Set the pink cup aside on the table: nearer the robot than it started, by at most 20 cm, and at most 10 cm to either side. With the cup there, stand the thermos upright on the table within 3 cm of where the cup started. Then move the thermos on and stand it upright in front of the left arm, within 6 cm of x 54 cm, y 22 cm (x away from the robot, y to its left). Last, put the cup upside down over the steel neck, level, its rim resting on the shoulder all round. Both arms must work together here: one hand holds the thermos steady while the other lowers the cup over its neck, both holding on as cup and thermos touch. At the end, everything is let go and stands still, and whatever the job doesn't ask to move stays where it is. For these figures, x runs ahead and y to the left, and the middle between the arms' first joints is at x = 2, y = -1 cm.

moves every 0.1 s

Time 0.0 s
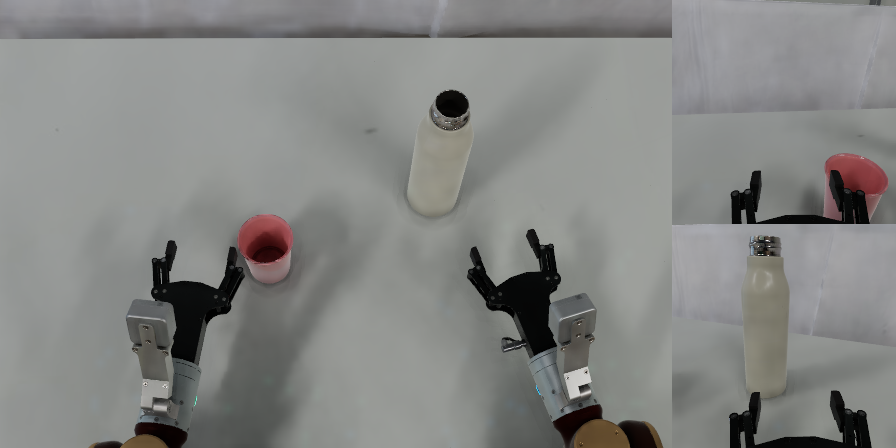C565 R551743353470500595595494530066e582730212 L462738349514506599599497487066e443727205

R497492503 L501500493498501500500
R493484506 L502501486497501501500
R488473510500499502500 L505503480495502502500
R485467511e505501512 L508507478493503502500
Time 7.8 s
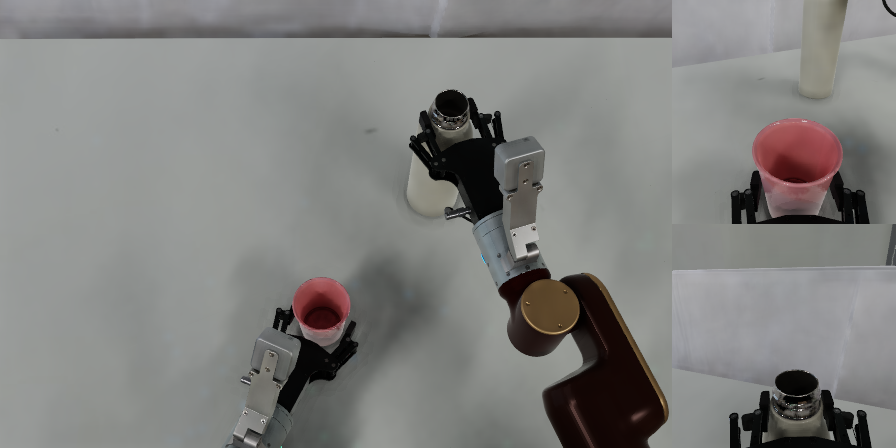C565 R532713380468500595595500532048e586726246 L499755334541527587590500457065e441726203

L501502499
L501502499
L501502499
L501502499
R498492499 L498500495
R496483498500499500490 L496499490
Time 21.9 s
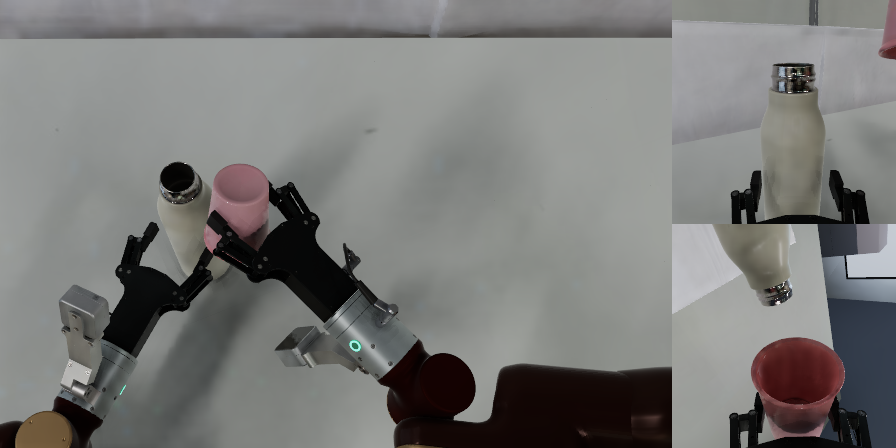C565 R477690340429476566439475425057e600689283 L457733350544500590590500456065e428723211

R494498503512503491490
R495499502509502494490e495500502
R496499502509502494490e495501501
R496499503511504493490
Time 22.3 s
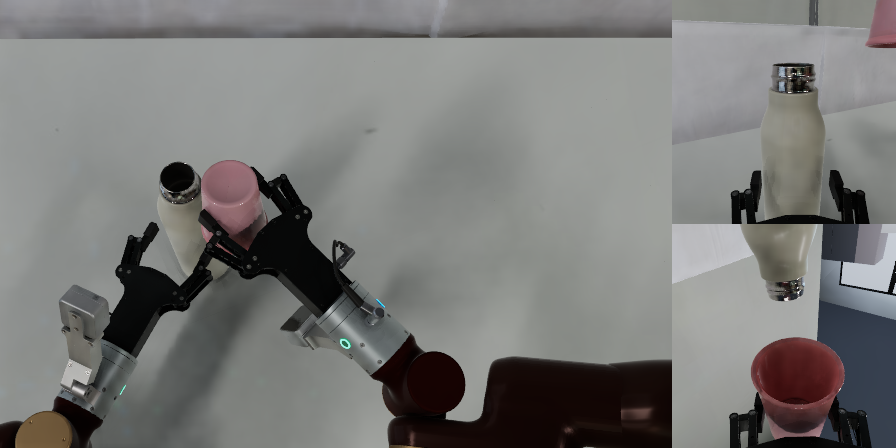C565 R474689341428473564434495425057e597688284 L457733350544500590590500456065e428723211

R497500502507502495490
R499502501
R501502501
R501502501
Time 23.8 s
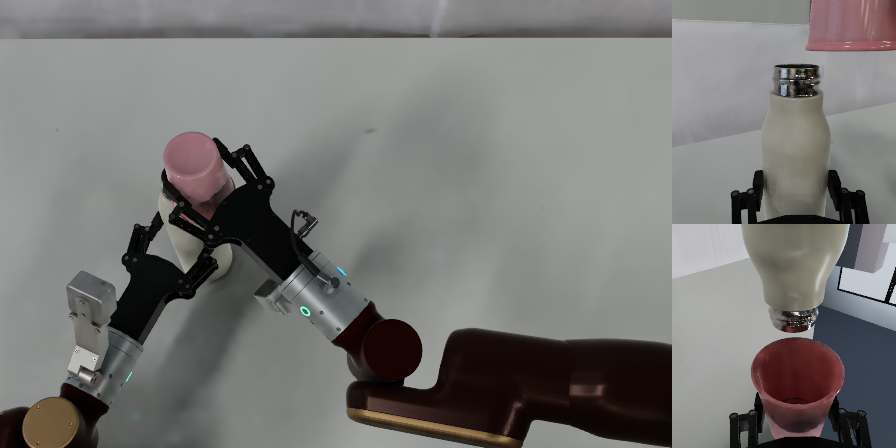C565 R465690350428473564433501425057e586688287 L458733353544500590590500456062e429724214

R487498512 L500501500500500500493
R488497511
R490497509
R492497506
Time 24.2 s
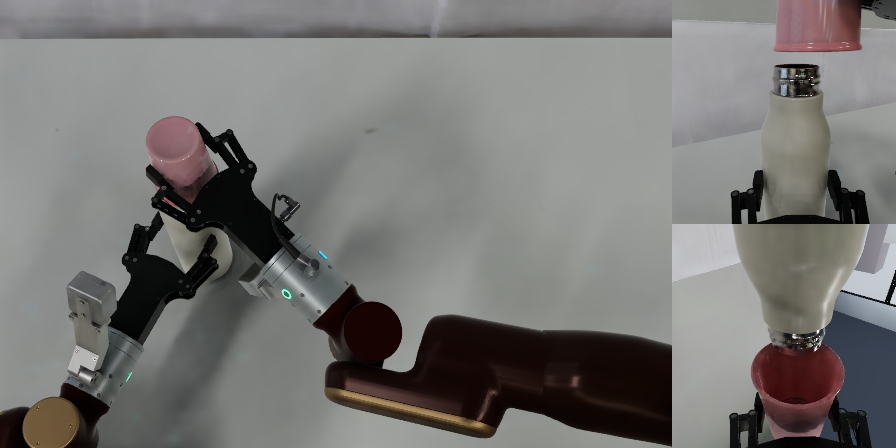C565 R460690354428473564433501425057e581688288 L459733353544500590590500456062e429724214

R493497505
R494497504
R494497504
R494498505
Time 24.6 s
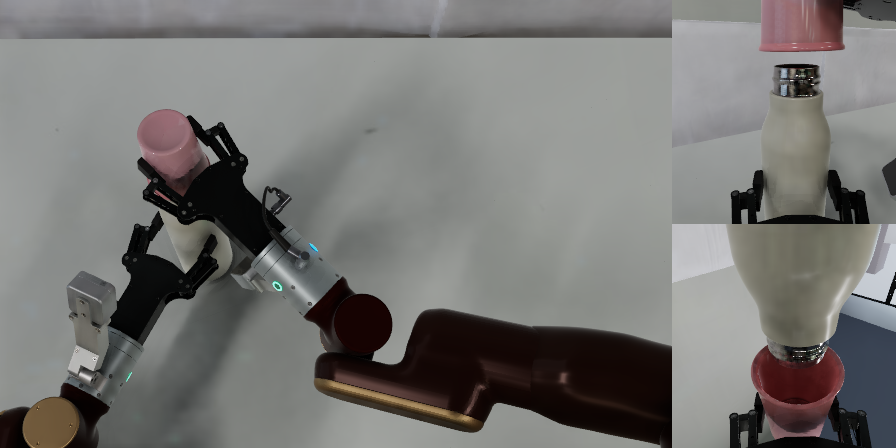C565 R458690356428473564433501425057e578688288 L459733353544500590590500456062e429724214

R494498504e492505498
R496498502e495505498
hold
hold
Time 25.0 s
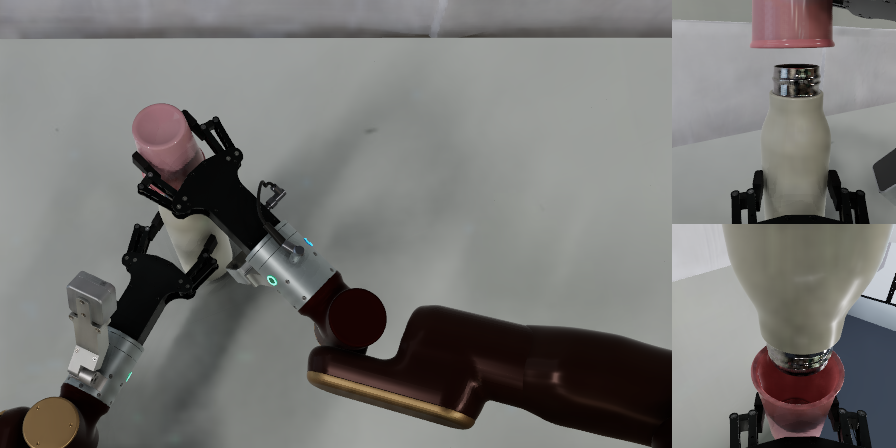C565 R457689357428473564433501425057e577689288 L459733353544500590590500456062e429724214

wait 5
R502507499
R505515499
R504524499
R503526500
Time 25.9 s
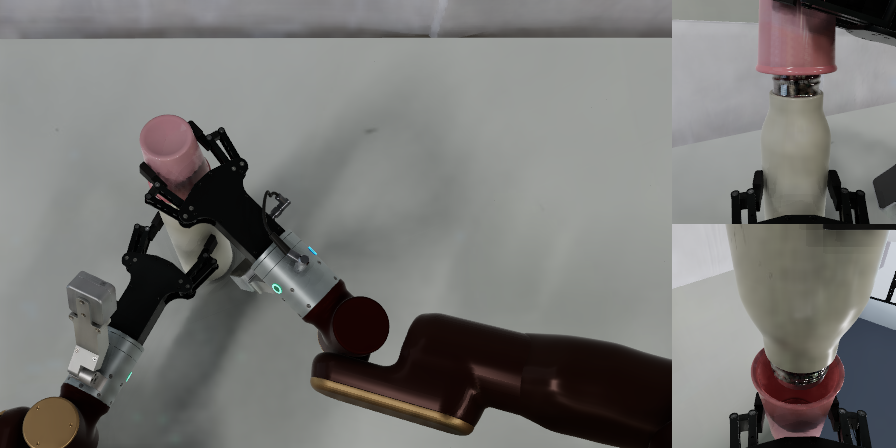C565 R458695357428472564433501425057e576692287 L459733353544500590590500456062e429724214

R501523499
R500518499
R500515500
R500512499
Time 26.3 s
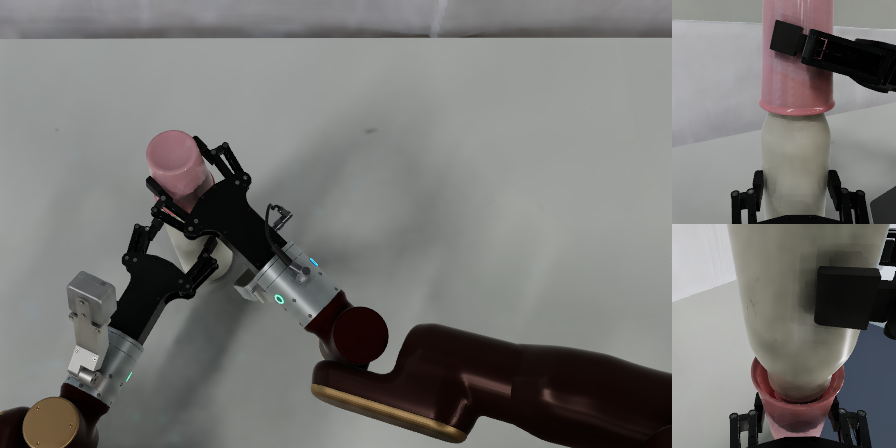C565 R458702357428472564433500425057e575695285 L459733353544500590590500456062e429724214

R500510499
R499508499
R500508499
R500508499e498508495
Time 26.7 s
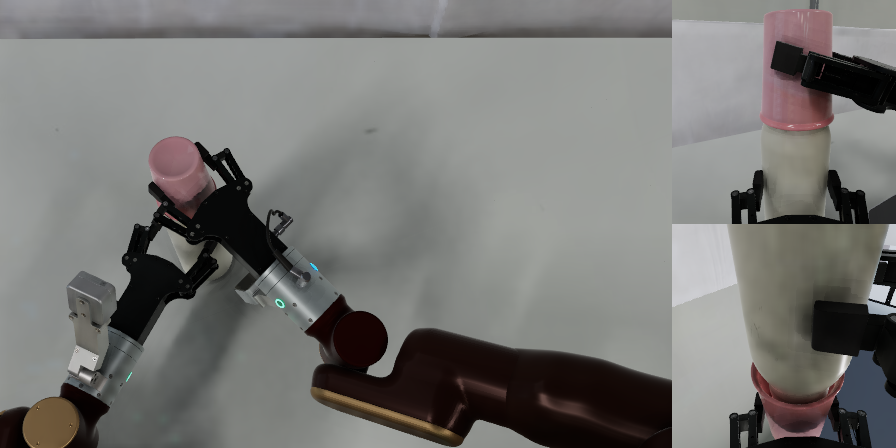C565 R458704357428472564433500425057e574696284 L459733353544500590590500456062e429724214

R500509499e498509495
R501505501
R501502501
R501502501
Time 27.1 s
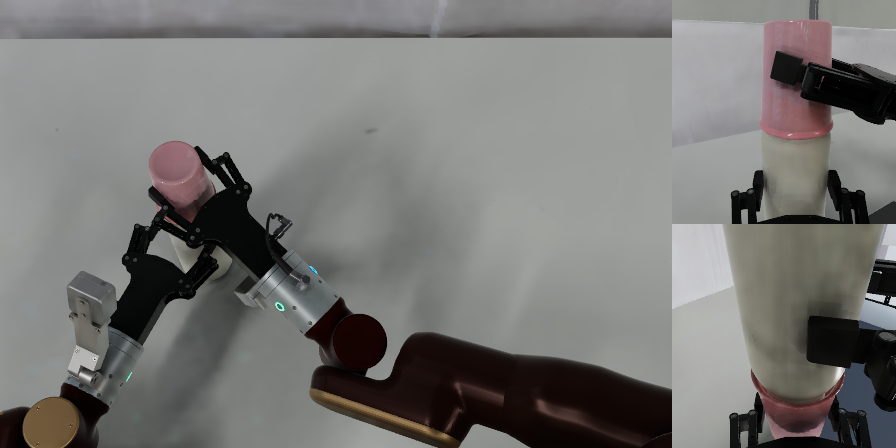C565 R458706356428472564434501425057e573698283 L459733353544500590590500456062e429724214

R501502501
R501502501
R501502501
R501502501
R501502501
R501502501500501500514 L500500500500500500514
R501502501500501500509 L500500500500500500505
R500501500500500500507 L500498500
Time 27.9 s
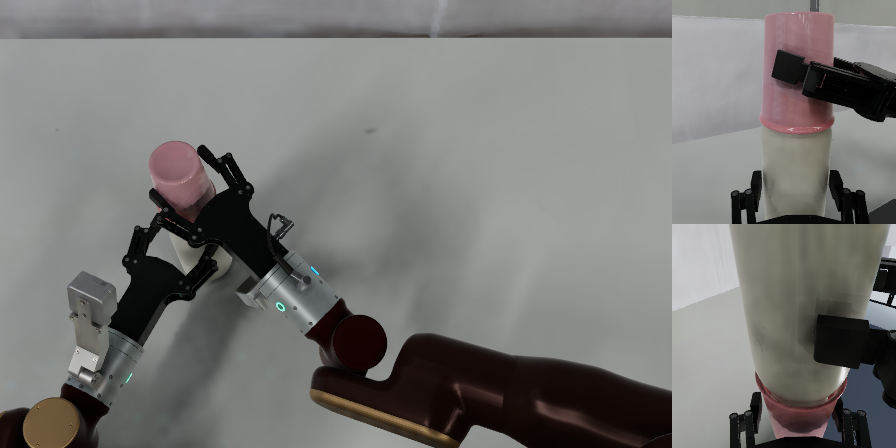C565 R458707357429473564433500426064e573698283 L458734353544501590590500456065e429724214

R499498499 L500496500
R499498499 L500496500
L500496500
L500497500
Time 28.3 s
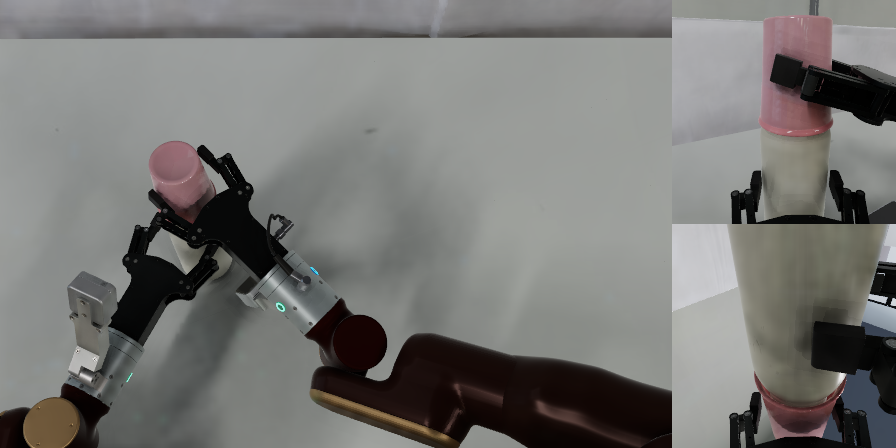C565 R458707357428473564433500426065e574698283 L459733353544500590590500456065e429724214

R507498492 L496498493
R515498486 L492499486
R520500482 L491501482
R519500482 L492500483
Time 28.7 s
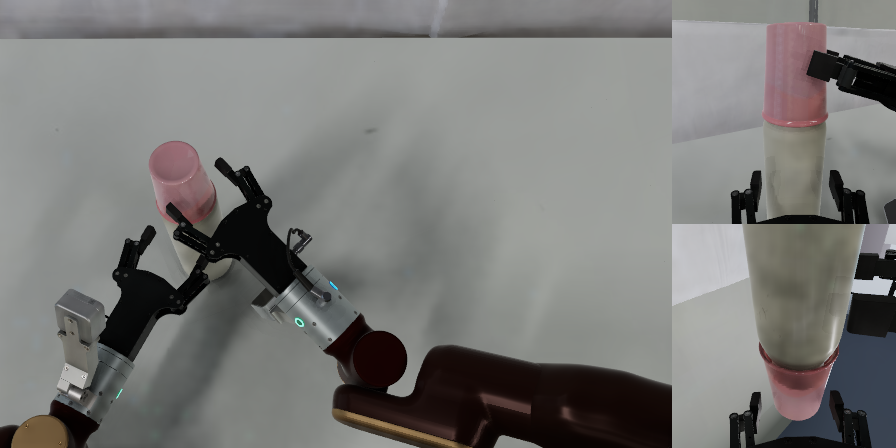C565 R464706351429472564433501426065e581698283 L456733348544500590590500456065e428722209

R515500484 L493500485
R512500487 L494500488
R510501489 L495500491
R508502491 L496500492
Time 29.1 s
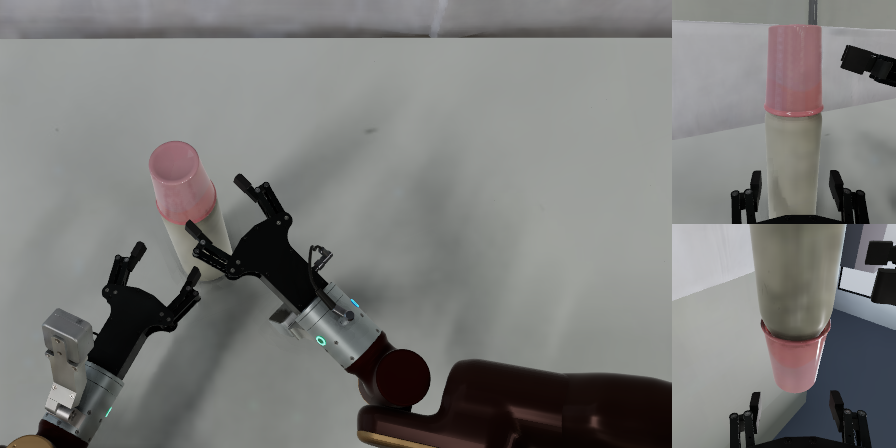C565 R469705347429472564433501426065e588698282 L454733343544500590590500456065e427721205

R507502493 L496499493
R506501494 L497500494
R506501494 L497499495
R505502494 L497500495
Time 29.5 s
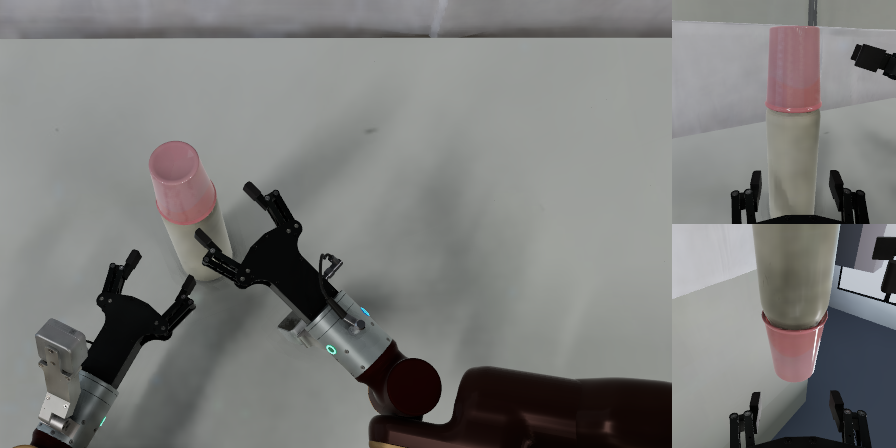C565 R472705344429472564433500426065e590697281 L452733341544500590590500456065e427720203

R505502494e506494502 L497499495
R504502496e504493503 L498500496
R501499498
hold
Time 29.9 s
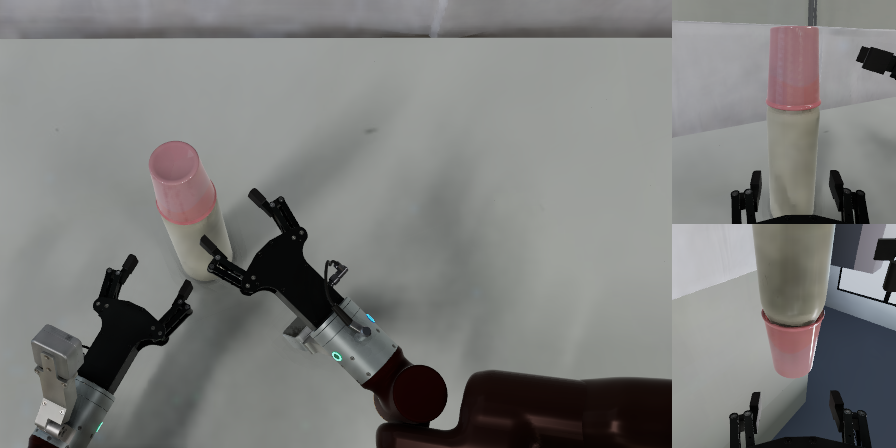C565 R473706343428472564433500426065e592696282 L452733340544500590590500456065e426719202

hold
hold
hold
hold
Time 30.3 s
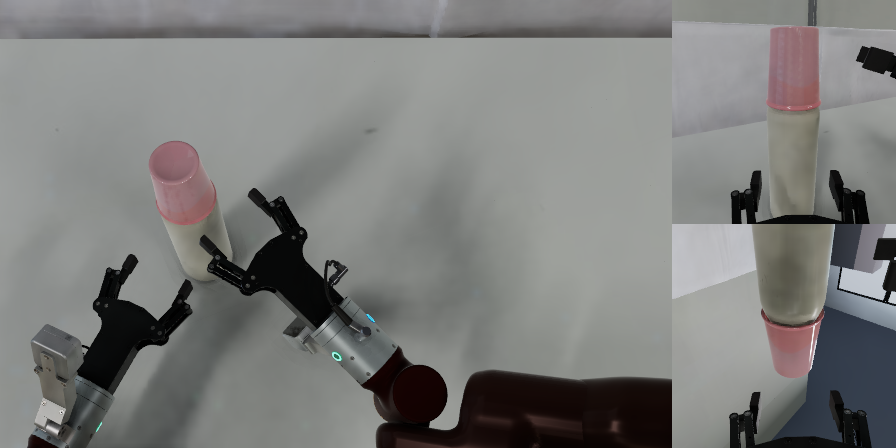C565 R473705343428472564433500425065e592696282 L452733340544500590590500456065e426719202

hold
hold
hold
hold
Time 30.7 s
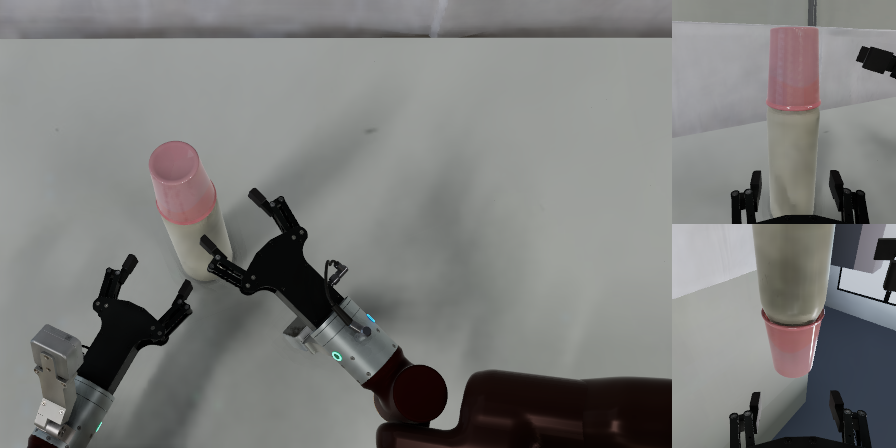C565 R473705343428472564433500426065e592696282 L452733340544500590590500456065e426719202

hold
hold
hold
hold
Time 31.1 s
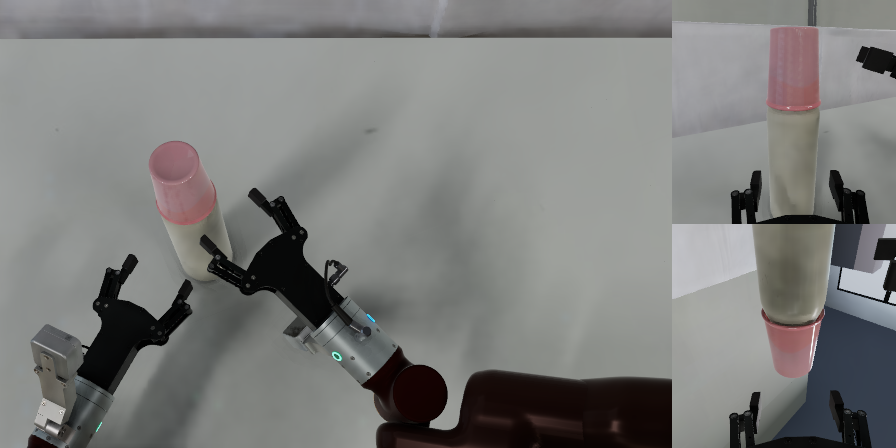C565 R473705343428472564433500426065e592696282 L452733340544500590590500456065e426719202

done
